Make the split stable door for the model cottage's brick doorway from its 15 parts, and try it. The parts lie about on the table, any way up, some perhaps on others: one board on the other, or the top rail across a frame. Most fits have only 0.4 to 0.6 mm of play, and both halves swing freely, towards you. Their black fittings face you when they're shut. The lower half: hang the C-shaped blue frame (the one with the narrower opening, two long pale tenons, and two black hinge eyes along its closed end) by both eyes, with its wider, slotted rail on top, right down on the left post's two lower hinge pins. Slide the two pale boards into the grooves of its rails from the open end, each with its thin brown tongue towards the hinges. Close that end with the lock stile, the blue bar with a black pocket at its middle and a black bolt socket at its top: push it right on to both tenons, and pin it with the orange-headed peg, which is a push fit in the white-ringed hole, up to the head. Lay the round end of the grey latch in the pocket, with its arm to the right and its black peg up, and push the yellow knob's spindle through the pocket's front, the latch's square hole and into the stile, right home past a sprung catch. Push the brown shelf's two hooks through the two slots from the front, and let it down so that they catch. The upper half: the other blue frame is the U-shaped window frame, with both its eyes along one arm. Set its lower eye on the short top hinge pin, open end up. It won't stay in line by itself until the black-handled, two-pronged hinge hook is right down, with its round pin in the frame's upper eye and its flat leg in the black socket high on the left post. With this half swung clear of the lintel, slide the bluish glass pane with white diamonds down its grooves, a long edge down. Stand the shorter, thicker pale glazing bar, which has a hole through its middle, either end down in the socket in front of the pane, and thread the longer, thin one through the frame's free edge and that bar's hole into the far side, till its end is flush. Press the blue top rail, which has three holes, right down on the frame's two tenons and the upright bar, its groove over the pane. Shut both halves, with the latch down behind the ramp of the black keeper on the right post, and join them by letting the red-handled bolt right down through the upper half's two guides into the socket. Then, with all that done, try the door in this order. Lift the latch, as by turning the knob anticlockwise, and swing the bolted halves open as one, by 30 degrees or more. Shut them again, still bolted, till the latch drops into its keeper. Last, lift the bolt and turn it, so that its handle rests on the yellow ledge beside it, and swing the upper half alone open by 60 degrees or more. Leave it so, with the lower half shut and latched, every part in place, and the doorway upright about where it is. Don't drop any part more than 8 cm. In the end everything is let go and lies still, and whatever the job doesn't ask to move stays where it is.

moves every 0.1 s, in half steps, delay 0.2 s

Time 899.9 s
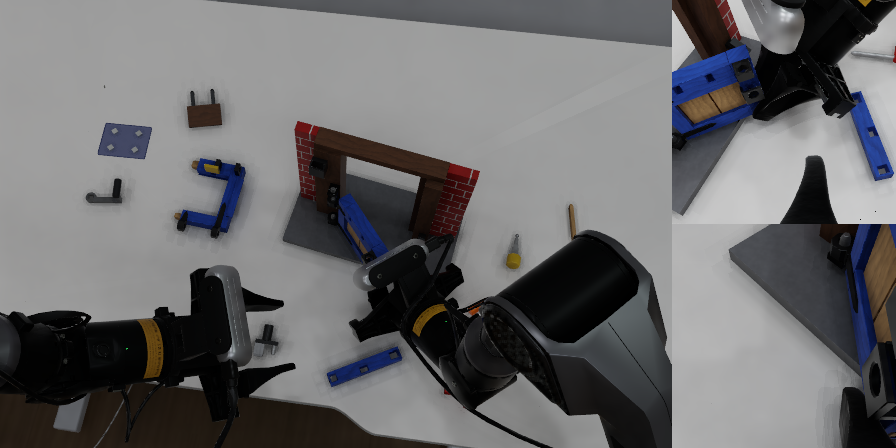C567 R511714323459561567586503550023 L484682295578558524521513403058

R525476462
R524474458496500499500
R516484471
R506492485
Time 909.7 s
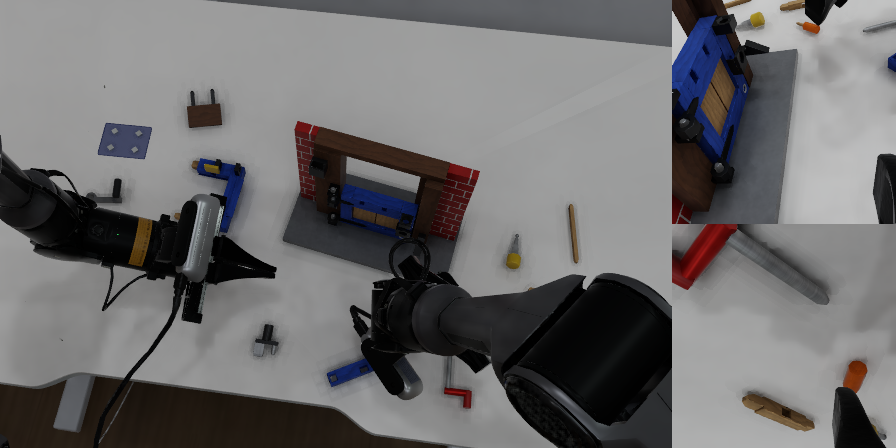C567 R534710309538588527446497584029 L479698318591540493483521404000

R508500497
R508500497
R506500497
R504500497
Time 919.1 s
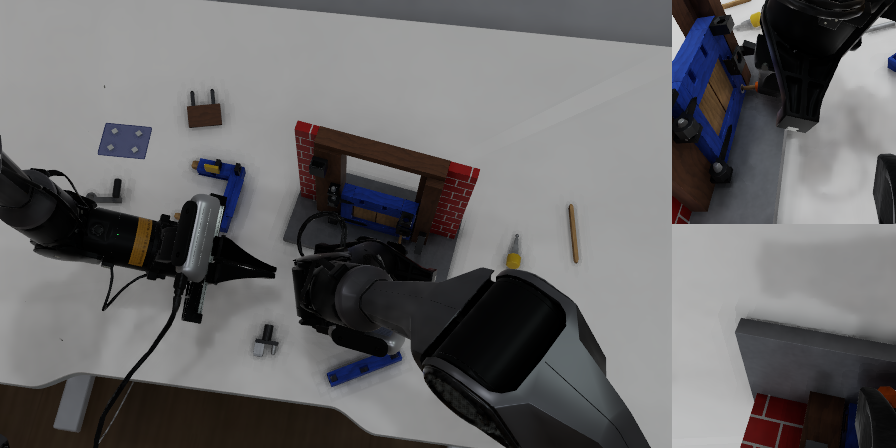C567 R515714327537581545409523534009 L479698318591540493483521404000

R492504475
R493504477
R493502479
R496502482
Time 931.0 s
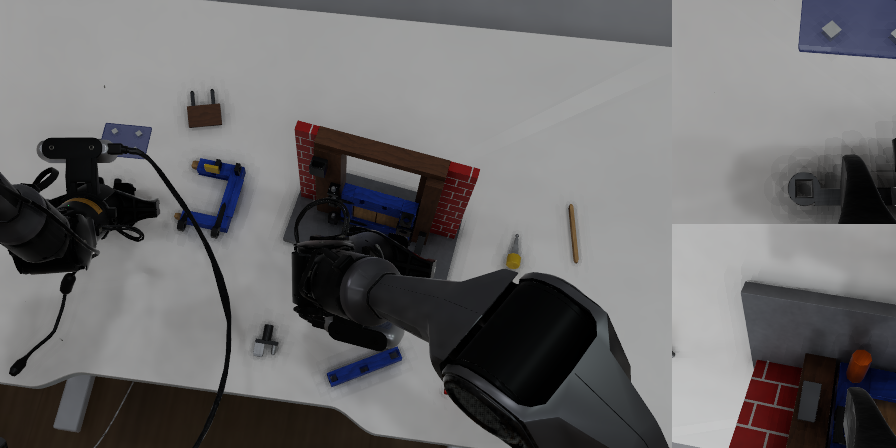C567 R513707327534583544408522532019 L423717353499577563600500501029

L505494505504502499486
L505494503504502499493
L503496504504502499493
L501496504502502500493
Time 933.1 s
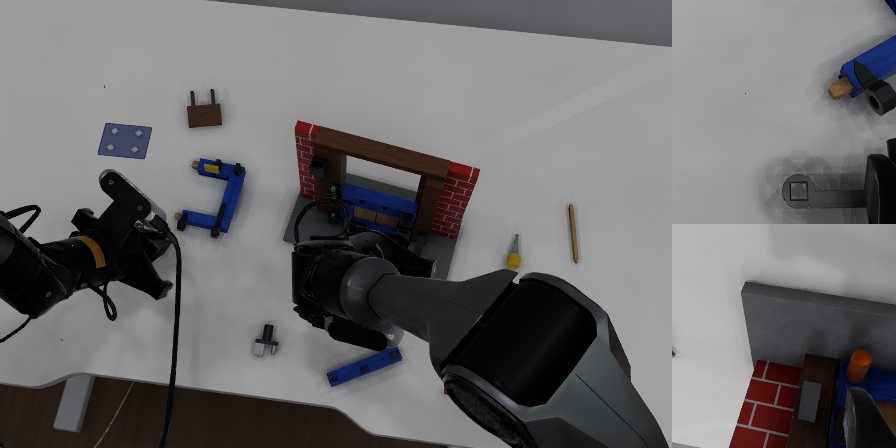C567 R513707327534583544408522532019 L443714332538580546572505431008

L556486367494576489493
L547484376496568486493
L537484388496560486493
L525494416498542488493
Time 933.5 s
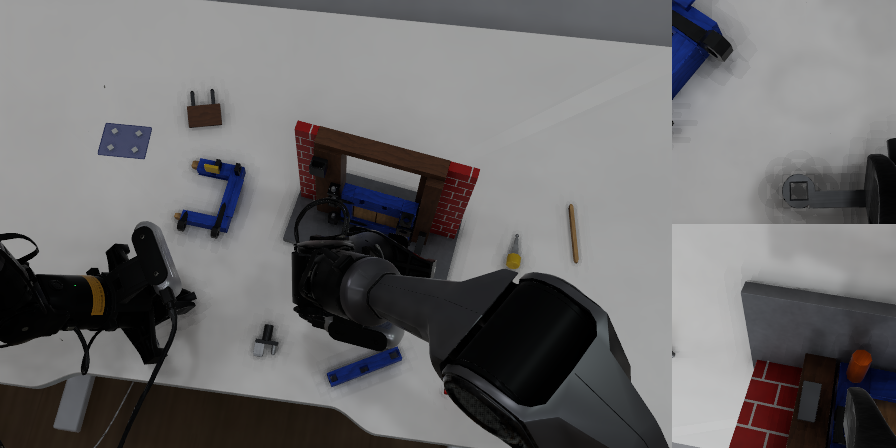C567 R513707327534583544408522532019 L453713312557579522537499407008

L518506439497528492493
L509522464497516494493
L505530481497508496493
L503522490
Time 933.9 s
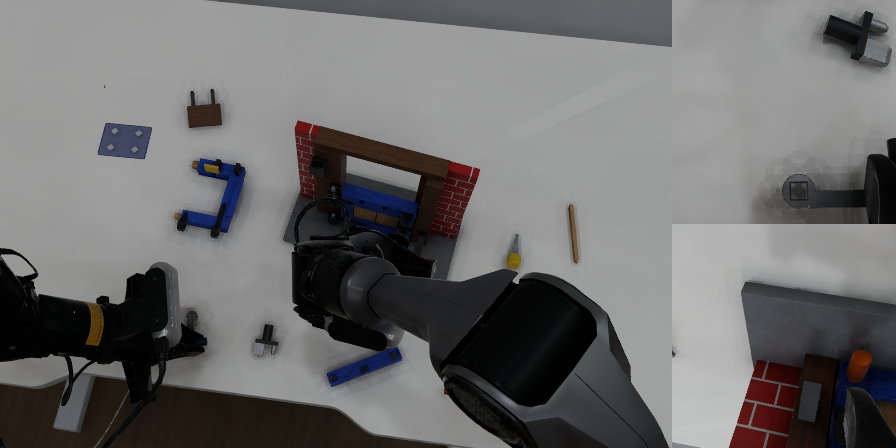C567 R513707327534583544408522532019 L457713299565576506514496401008

L500512502
L501504506
L501502504
L501502504
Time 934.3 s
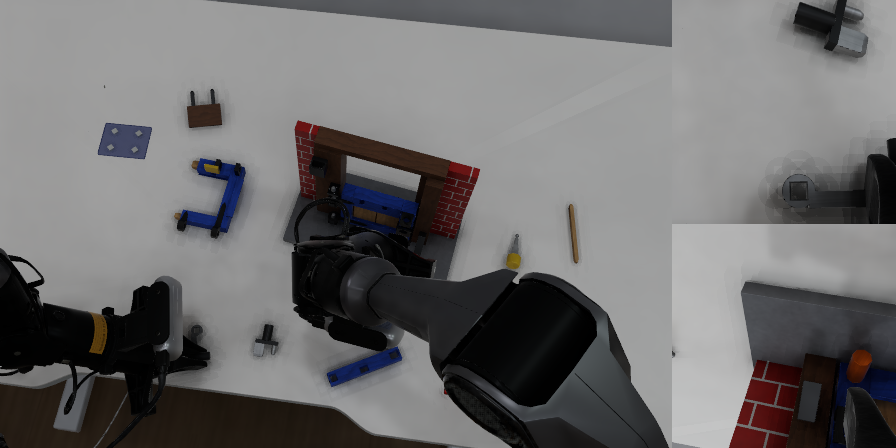C567 R513707327534583544408522532019 L457715297566575504511495401008

L501502504
hold
hold
hold
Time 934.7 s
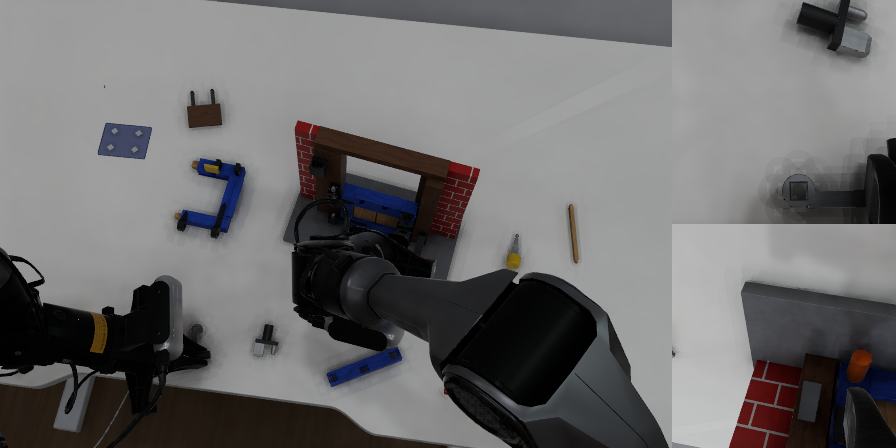C567 R513707327534583544408522532019 L457716297566575504512496401008

hold
hold
L500506500
L500512500502498498493
L500510500
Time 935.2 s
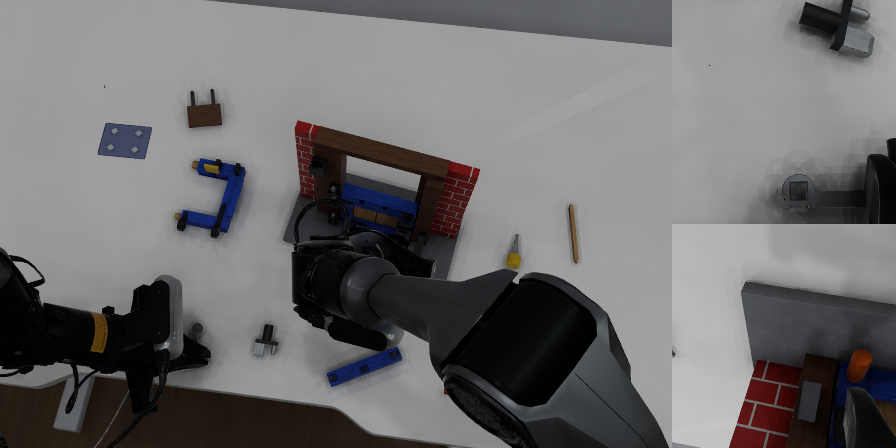C567 R513707327534583544408522532019 L457716298566575505512496401008

L500504500
L498502498
L497502496
L497502496
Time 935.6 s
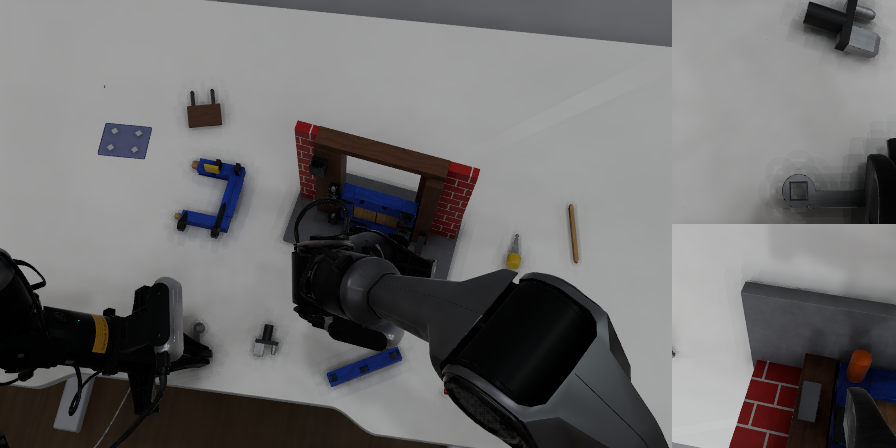C567 R513707327534583544408522532019 L458717298567574506512498401008

L497502496
L497502496
L497502496
L497502496
L497502496
L497502496
L497502496
L497502496
L497502496498500502514
L499502496498500502512
L499502496498500502508
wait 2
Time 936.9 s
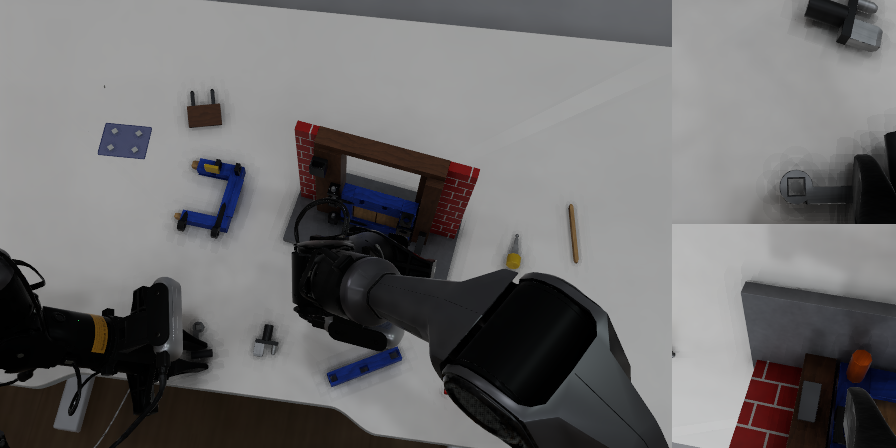C567 R513707327534583544408522532019 L457717298567574506513497401019

hold
L490484497
L477470497
L467458498502500498500
L467452496503504495500
L479466497503504495500
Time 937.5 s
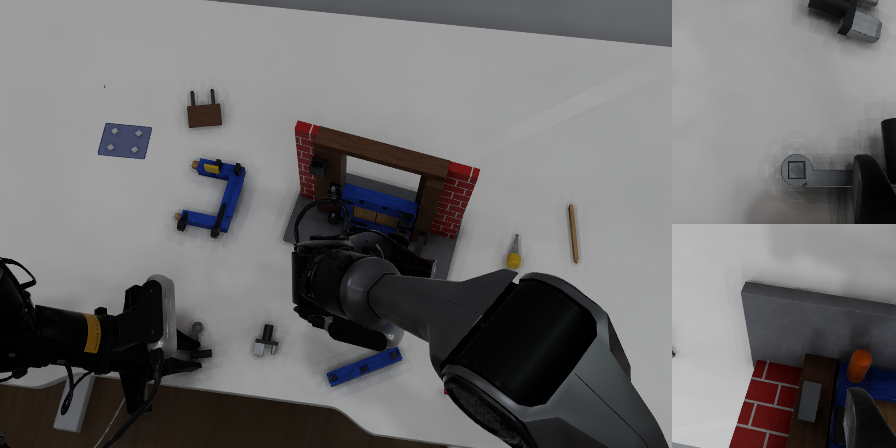C567 R513707327534583544408522532019 L454715298565575507515496401019

L494480497504504497500
L502490498504504497500
L502492500
L502494502
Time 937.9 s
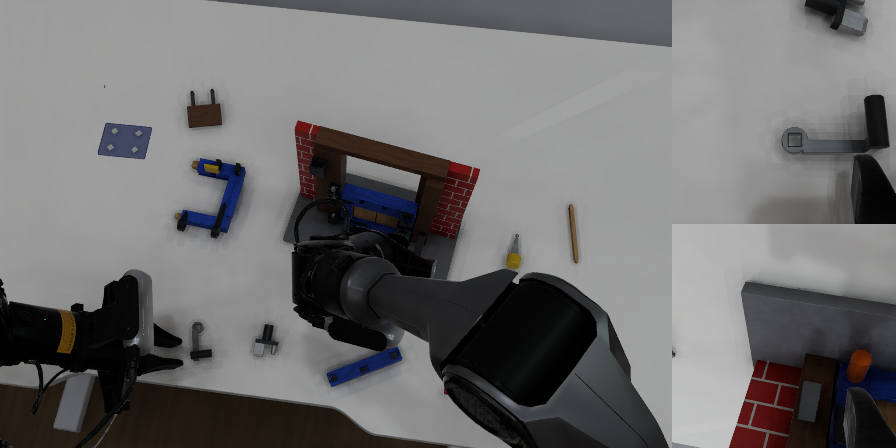C567 R513707327534583544408522532019 L451711297566575507515496401019

L502494502
L502494502
L502494502
L502496502
L502496502
hold
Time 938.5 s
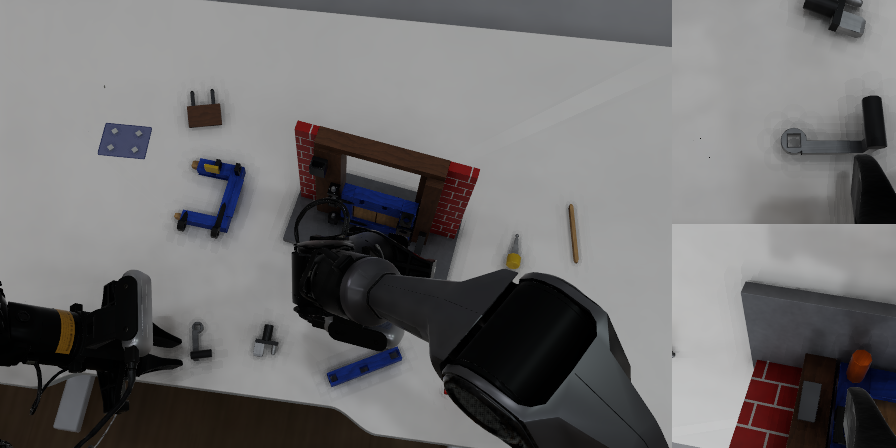C567 R513707327534583544408522532019 L451710297566575507514497401019

hold
hold
hold
hold
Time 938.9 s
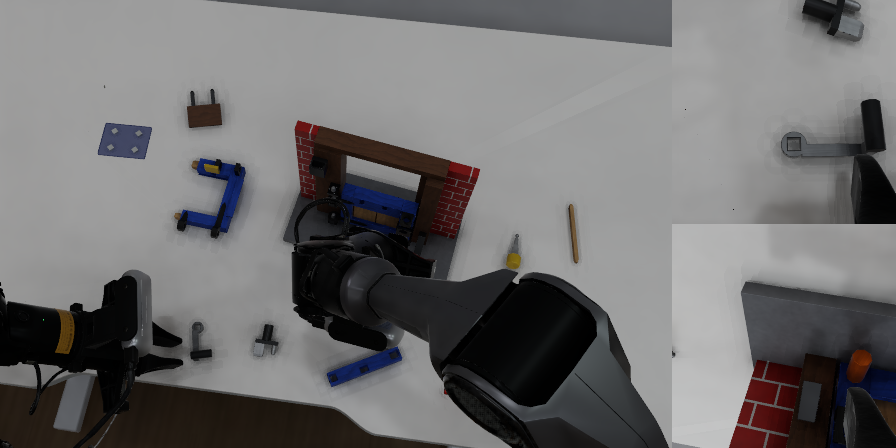C567 R513707327534583544408522532019 L451710298567574507513497401019

R500506484500524512500 L481500525506496511500
R497514466498546527500 L464500547513490524500
R495518452499564536500 L441496571519480536500
R491518447497572539500 L429492587522474541500
R487514447497574539500 L431484584521472537500
R482512446497576539500 L437480573519472532500
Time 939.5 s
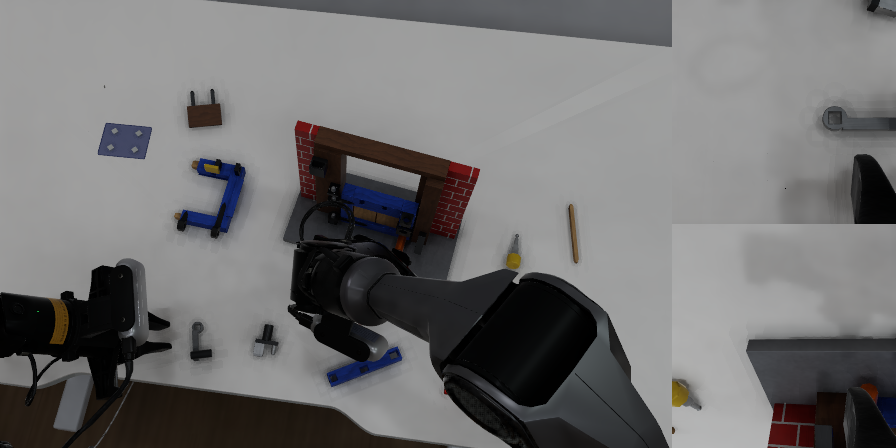C567 R513709322534588535416511552019 L446708304558580516517507402019

R478510446497578539500 L458486548511480519500
R476510447495578537500 L478494527504488512500
R473508449495578535500 L488500518501494506500
R471504452494580533500 L492500515501494504500
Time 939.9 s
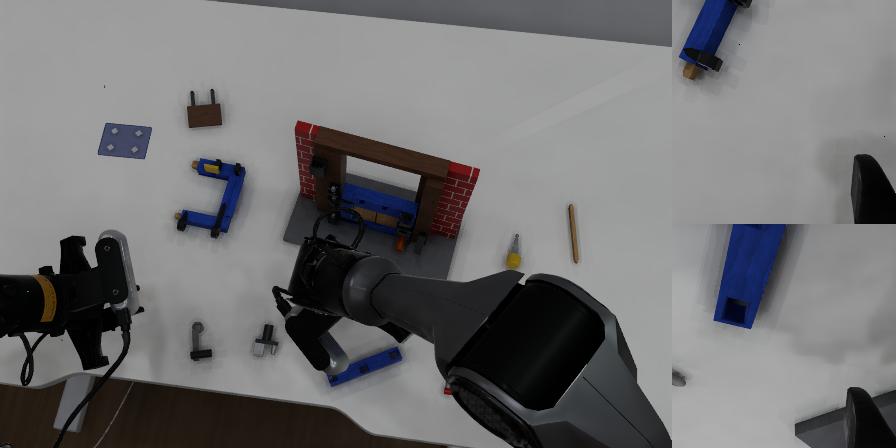C567 R510711313528594520443499582019 L438705312543585529526520405019

R470502456494582531510 L492500513
R468500456492582529510 L494500513
R464496459492582527505 L493500511
R462494461490582528500 L497500506
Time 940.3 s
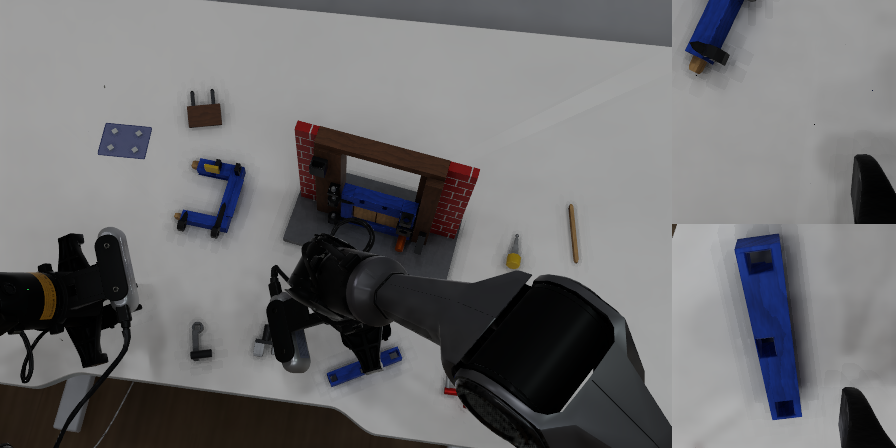C567 R506712306519598506484497599026 L437705313541586530527520406019

R459492463489582526500 L499500504
R457492468487582524500
R455490470487584522500
R456488472485584520500
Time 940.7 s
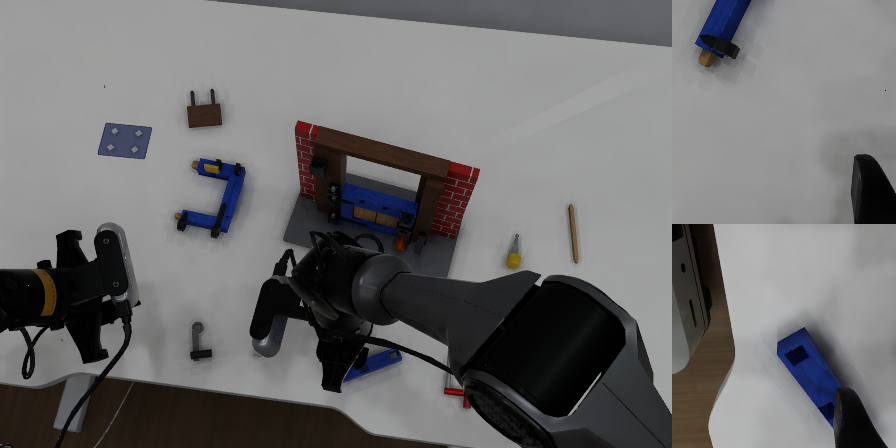C567 R499711298505600493533505594028 L437705314540586531528520406019

R454488476484584518500
R453488480482584517500
R453488484480584517500
R454488486480584515500
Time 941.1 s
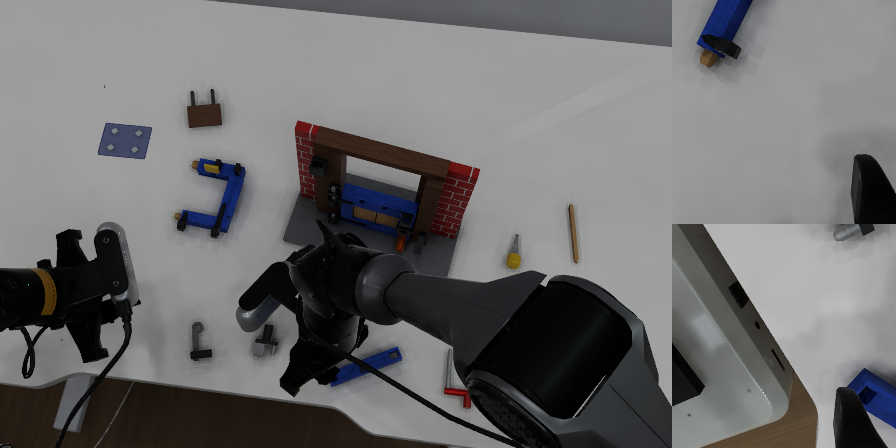C567 R494710294494599485566516573028 L437705314540586531528520406019

R454490490478584513500
R453490494478582513500
R456488500475582512500
R458490502475582510500
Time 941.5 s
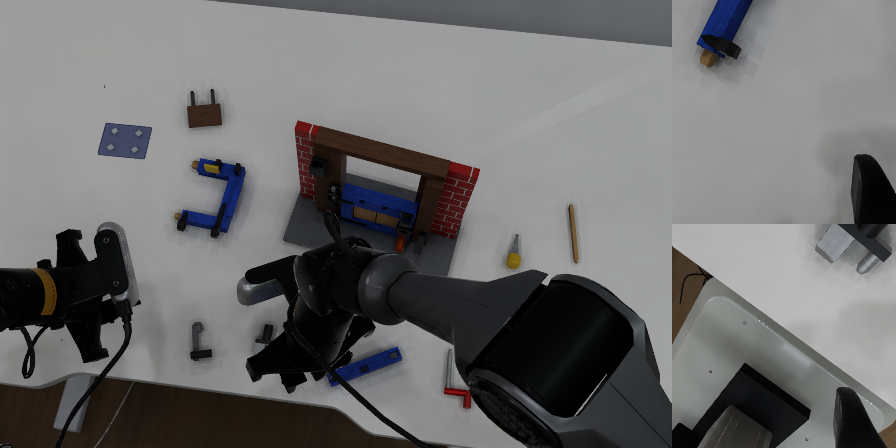C567 R486709290477595478591528529028 L437705314540586531528520406019

R460492506473582508500
R461494509471582506500
R463494513469582506500
R466494515467582507500
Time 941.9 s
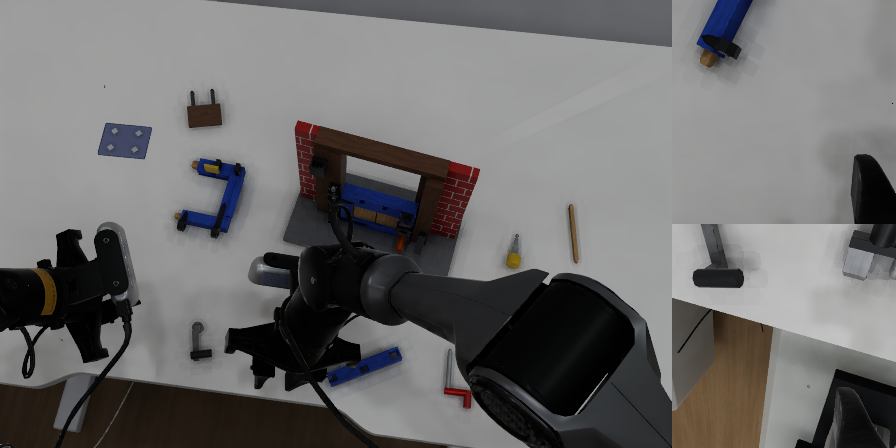C567 R479707290463590477593533484028 L437705314540586531528520406019

R470496518466582505500
R473496522464580505500
R475496526464580503500
R478496527462580503500
